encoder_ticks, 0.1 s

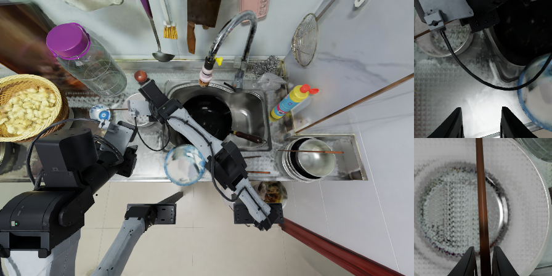R joints 44 145 131 -33 -12 -51, 444 245 91, 34 60 -72, 90 1 43, 15. L joints -1 58 73 -71 0 20, 239 225 263, 56 -2 -83, -30 -93 -19, 30. Camera 151 0 704, 25 -1 -97, 0 -100 1
2547,3700,3536,1669,1916,1471,15,2038,2711,2882,1243,2053,2278,30

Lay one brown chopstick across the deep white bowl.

2546,3654,3511,1687,1920,1492,13,2038,2711,2882,1243,2053,2278,30
